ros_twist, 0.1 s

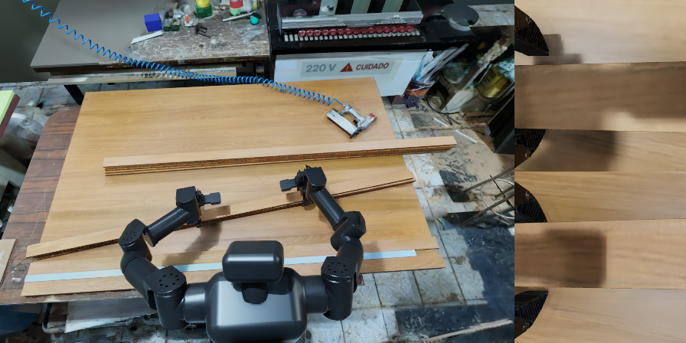R 530 -266 13, -1 0 -100, 99 14 -1, 72. L 451 260 14, -2 0 -100, -99 -15 2, 73. Camera -108 -2 1424, 50 -3 -87, -6 -100 0

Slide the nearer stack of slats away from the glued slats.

right_twist: {linear: {x: -0.002, y: -0.003, z: 0.002}, angular: {x: 0.00, y: 0.00, z: 0.00}}
right_gripper: {position: 0.072}
left_twist: {linear: {x: 0.000, y: 0.000, z: 0.000}, angular: {x: 0.00, y: 0.00, z: 0.00}}
left_gripper: {position: 0.072}
